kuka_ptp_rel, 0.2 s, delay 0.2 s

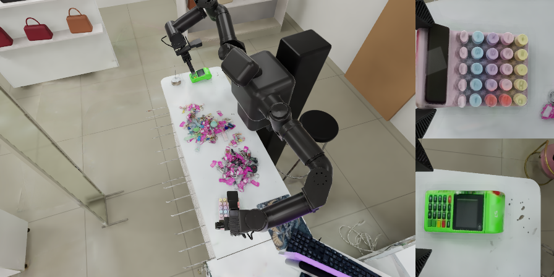R joints 139 -67 -119 -105 82 -80 -4, 91 -581 84, -27 2 -96, 10 99 -1, 100. L joints 106 89 88 -98 1 -17 -69, 315 454 26, -8 -16 -98, -93 38 1, 103. Camera 543 694 1226, -23 -51 -83, -91 41 0

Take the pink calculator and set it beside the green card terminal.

R: GRIP(99.7)
L: PTP_REL {A1 -0.50, A2 -1.64, A3 0.59, A4 -2.97, A5 0.44, A6 1.35, A7 -1.07}
L: GRIP(62.5)
